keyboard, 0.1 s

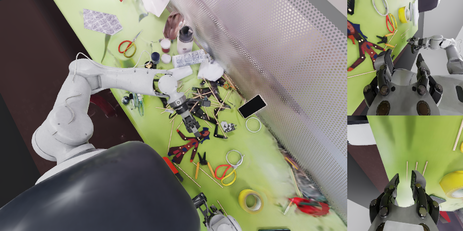R 174 968 -230, -2 100 1, 83 2 56, 31. L 99 808 134, 51 43 -74, 9 -89 -45, 60. Camera 1028, 0 97 25, 100 0 0

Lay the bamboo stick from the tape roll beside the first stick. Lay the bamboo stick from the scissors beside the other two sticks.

R> r20 w1 z29 L> x1
